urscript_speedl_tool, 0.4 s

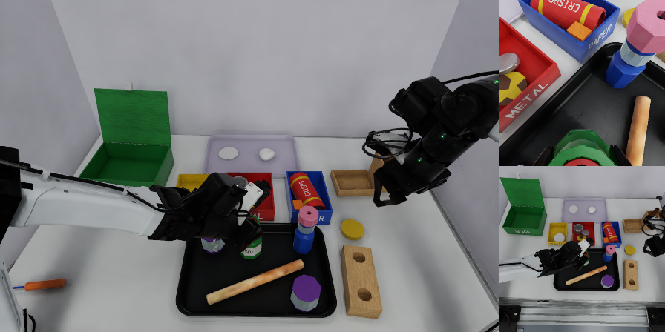R 280 436 418, -12 96 23, -90 0 -44, 67. L 9 565 437, 54 70 47, 66 0 -75, 43. Camera 677, 1 66 75, 100 -1 0

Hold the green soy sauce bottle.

speedl(in_tool([-0.079, 0.082, -0.027, -0.35, -0.61, -0.32]), a=5) # right
rq_move(27) # right
speedl(in_tool([0.051, 0.013, -0.047, -0.18, 0.15, -0.40]), a=5) # left
rq_move(255) # left
